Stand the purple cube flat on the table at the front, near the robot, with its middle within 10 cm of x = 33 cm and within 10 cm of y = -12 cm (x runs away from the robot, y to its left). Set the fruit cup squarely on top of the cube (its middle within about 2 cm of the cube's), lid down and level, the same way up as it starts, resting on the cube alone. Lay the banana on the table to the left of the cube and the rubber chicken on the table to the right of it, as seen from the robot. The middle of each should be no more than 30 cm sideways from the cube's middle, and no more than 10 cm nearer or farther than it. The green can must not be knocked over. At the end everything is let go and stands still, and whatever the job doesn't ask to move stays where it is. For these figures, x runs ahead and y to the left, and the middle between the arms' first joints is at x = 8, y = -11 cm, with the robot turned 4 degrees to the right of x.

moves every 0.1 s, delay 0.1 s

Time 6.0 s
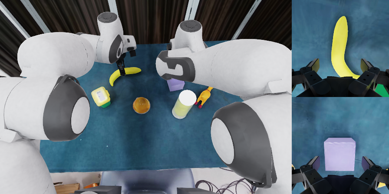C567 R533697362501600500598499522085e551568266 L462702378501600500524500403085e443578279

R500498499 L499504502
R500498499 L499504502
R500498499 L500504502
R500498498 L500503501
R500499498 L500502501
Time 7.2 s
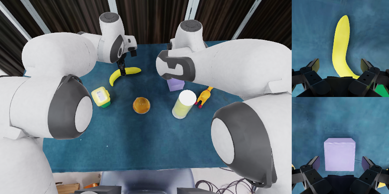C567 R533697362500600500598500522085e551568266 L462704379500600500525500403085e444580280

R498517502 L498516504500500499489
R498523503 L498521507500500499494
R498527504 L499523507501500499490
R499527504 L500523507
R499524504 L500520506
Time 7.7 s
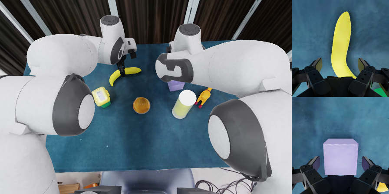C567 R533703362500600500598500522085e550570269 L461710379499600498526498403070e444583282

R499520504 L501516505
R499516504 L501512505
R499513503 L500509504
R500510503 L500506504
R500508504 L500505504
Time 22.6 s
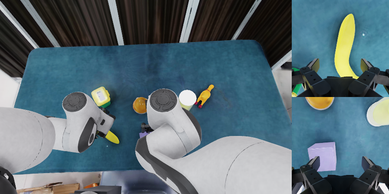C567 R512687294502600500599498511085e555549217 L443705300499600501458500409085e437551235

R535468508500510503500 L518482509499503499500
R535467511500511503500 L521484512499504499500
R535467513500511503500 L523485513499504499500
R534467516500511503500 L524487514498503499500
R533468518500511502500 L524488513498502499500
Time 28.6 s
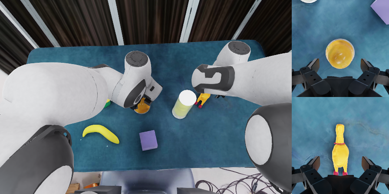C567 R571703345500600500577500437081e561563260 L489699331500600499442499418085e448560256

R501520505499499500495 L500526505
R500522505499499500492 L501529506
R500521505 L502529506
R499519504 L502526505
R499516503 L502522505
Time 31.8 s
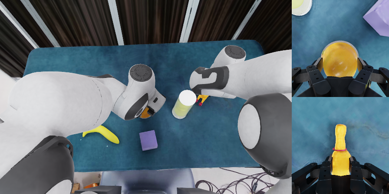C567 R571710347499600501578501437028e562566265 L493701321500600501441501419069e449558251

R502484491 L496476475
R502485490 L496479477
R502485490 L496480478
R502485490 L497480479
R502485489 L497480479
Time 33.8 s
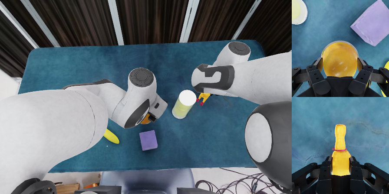C567 R570704345498600500577501437028e562563260 L493695313500600500443500418069e447553241

R504501498 L497490494
R504501499 L497491495
R504501499 L497492495
R503501499 L498494496
R503501499 L498495497
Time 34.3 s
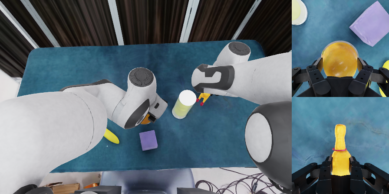C567 R570704345498600500577501437028e562563260 L493693312500600500443500418069e447553239

R503501499 L498496498
R503501499 L498497498
R503501499 L498497498
R503501499 L498497498
R503501499 L498497499
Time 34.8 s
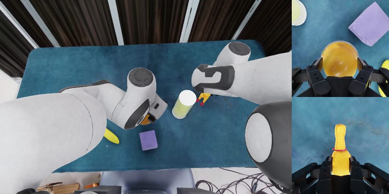C567 R571704345499600500578501437028e562563260 L493693312500600500442500418069e447552239

L499498500
hold
hold
hold
hold
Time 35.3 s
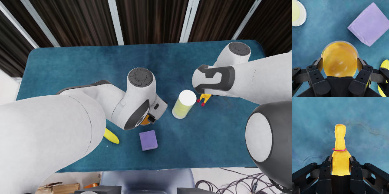C567 R572704344500600500578500437028e562563260 L493692312500600500442500419069e447552237

R501500493500502499490 L500497497
R504499485500503499490 L501494494
R506499474500509500490 L502490489
R507497467501514500490 L502487485
R507497462502519500490 L502487480
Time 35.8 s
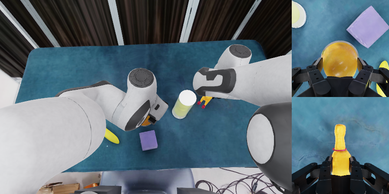C567 R573705339500600498573498431028e562561258 L493691309500600499442499418069e447551235

R505496460502523500490 L502488477
R501495459502525500490 L503491474
R499494459502526500490 L504494473
R495493460502526500490 L505498472
R493492460502527500490 L506500472
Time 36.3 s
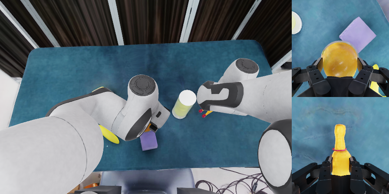C567 R576705324501600498548498412028e562557250 L494688301500600499442499419069e446550227

R490493461503527500490 L506503473
R488493462503526500490 L507504475
R485495463503526500490 L507505478
R483497464502526500490 L508505480502498499490
R480500467502526500490 L508505483503498499490
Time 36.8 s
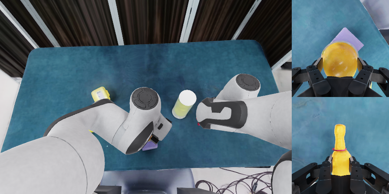C567 R572705309501600498514498401028e562553241 L495690291499600497440497420069e446549222

R479503469503526500490 L507504486503498499490
R479507473503521500490 L507504488503498499490
R481508477503516501490 L507504491503498498490
R487506485502510501490 L507502494502497498490
R489505490502507501490 L507503495502497498490
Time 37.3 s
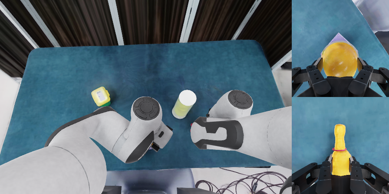C567 R565708298501600498489498401028e561552237 L496692287499600498440497420069e446549221

R489505494502505501490 L507503496502498499490
R490504497502504501490 L508502497503498499490
R490506498502503501490 L508503498503498499490
R491507499502503501490 L508504499503498499490
R492507501 L507504500502498499490
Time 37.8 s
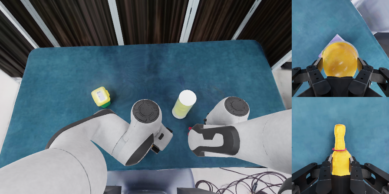C567 R563709295500600499486499401028e560552237 L496693285499600498441498419069e446549221

R494509502 L507505500
R496511503 L507506501
R498513504 L507507501
R499514504 L508508501
R500512504 L508507501
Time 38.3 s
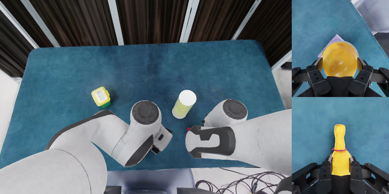C567 R561711294500600500484499401028e559552238 L495693285499600498441498419069e446549221

R501510505 L508507501
R502508506 L509506502
R502507506 L509506502
R502507507 L509506502
R502507506 L509506502
R502507506 L509506502
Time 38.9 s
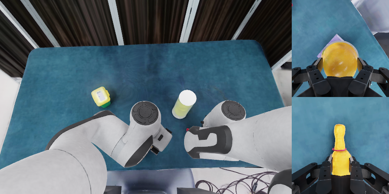C567 R561712293500600499484499401028e559552240 L495693285499600499442499419069e446549221

R503507506 L508507501
R503507506 L506506500
R503507506 L503505501
R503507506 L502502502
R503507506 L501501503
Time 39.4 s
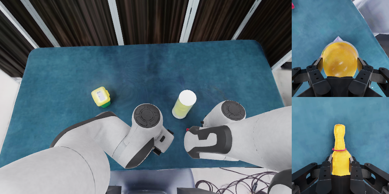C567 R561712294500600500484500401028e559553240 L497695285500600499442499418069e447549222

R503506506 L501500503
R502505505 L501500503
R502503505 L501500503
R501501505 L501500503
R501500504 L501500503
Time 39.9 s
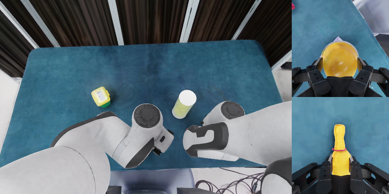C567 R561714294500600500484500401028e558553243 L497695285500600500442500418069e447549223

R501499504 L501500503
R501499504 L501500503
R501499504 L501500503
R501499504 L502501502
R501499504
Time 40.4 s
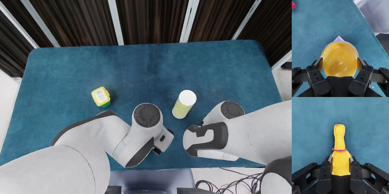C567 R561714294500600500484500401028e558554243 L497695286500600500442500418069e447549223

R501499503
hold
hold
hold
hold
R499500499499500500540 L500499500500500500516
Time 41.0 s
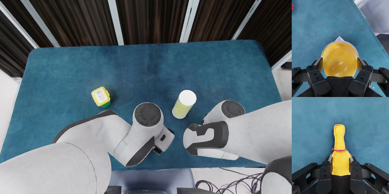C567 R561713295500600500484500401028e558554243 L498695286500600499442499418069e447549224

R500500499499500500540 L499499500500500500516
R500500500500500500540 L499499500500500500516
R500500500500500500535 L499499500500500500511
R500500500500500500523
R500500499500500500510 L498500498
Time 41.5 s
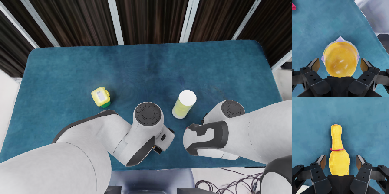C567 R561713295500600500484500401072e558554243 L498695286500600500442500418085e447549224

R499500499 L498500498
R499500499 L498500498
L498500498
L498500498
L498500498
L498500498
L498500498
R500497499 L498497498
R500494499 L499494499
R500489499 L499490499
R500485499 L499486500
R499478499500500500513 L500480500
R498471500500500500513 L500476501
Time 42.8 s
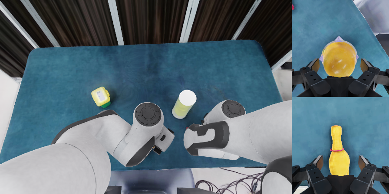C567 R562713295500600500484500401074e559553241 L497694285499600499442499418085e446549222

R497463500500500500512 L501470501
R497457499 L501467501
R497450498 L501461500
R499445497 L501458500
R501445496 L501458500
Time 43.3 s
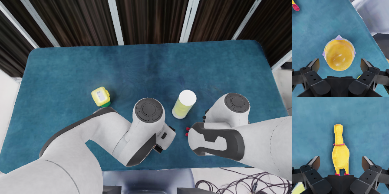C567 R560702296499600498485498401085e562550228 L497685286498600499443498418085e443549214

R503448495 L501459500
R504456494 L501465499
R505463494 L502470498
R505475494 L502479498
R505484494 L502486498
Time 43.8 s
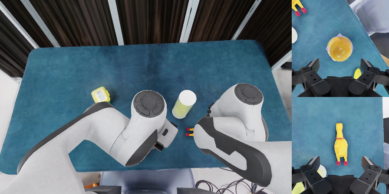C567 R560688297498600499485499401085e565548211 L497675286498600500443499418085e439549205

R505491494 L502491498
R505494493500501497500 L502494498
R504495494 L501495499
R504495495 L501496499
R504495495 L501497499
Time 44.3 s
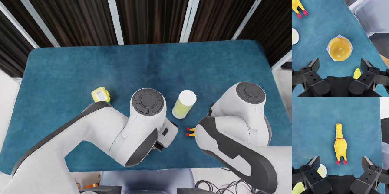C567 R560687296498600499484499401085e565549208 L497673286499600499442499418085e438549203

R504495495 L501497499
R504495495 L501497499
R504495495 L501497499
R504495495 L500497500
R503496496 L500498500
R501497496
R500499496
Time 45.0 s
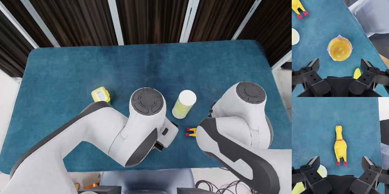C567 R561685296500600499484499401085e565549206 L498672286500600499442500418085e438549203

R500500497
R500501498
R500501498
R500502498
R500502498
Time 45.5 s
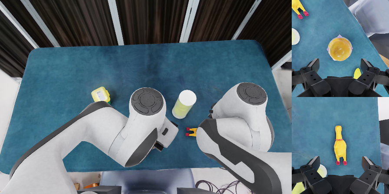C567 R561685295500600500484500401085e565549205 L498672286500600499442500418085e438549203

R500502498
R500501499
hold
hold
hold
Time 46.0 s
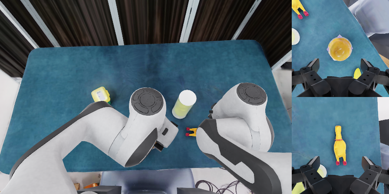C567 R561685295500600499484500401085e565549205 L498672286500600499442500418085e438549203

hold
hold
hold
hold
hold
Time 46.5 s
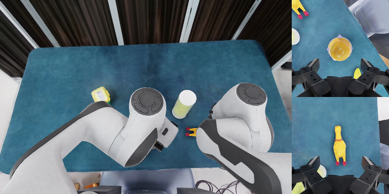C567 R561685295500600499484499401085e565549205 L498672286500600499442500418085e438549203

done
